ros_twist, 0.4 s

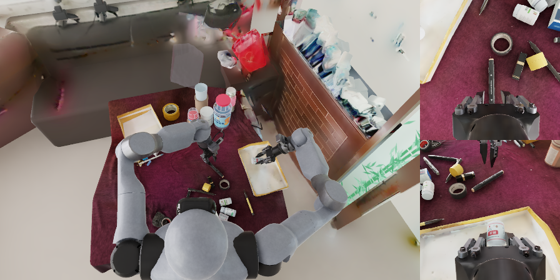R 536 -309 68, 2 64 -77, 100 -3 1, 35. L 526 -63 74, -6 -19 -98, -65 76 -11, 35. Camera -128 -25 1313, 54 -2 -84, -3 -100 0

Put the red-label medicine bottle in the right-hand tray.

right_twist: {linear: {x: -0.002, y: -0.002, z: -0.075}, angular: {x: -0.01, y: 0.00, z: 0.00}}
right_gripper: {position: 0.023}
left_twist: {linear: {x: 0.000, y: -0.010, z: -0.050}, angular: {x: 0.00, y: 0.00, z: 0.00}}
left_gripper: {position: 0.035}
